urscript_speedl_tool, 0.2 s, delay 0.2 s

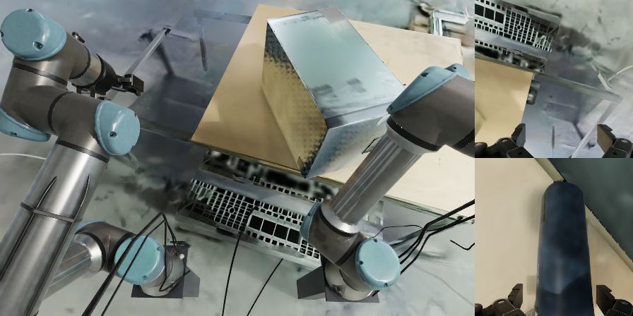R 600 876 720, -31 93 22, -78 -38 50, 88. L -308 515 509, 0 88 48, -100 -1 2, 88. Camera 933, 0 86 51, 100 0 0

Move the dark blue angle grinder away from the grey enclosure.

speedl(in_tool([-0.002, 0.008, -0.002, -0.02, -0.01, -0.01]), a=5) # right
rq_move(164) # right
speedl(in_tool([0.000, 0.000, 0.000, 0.00, 0.00, 0.00]), a=5) # left
rq_move(0) # left
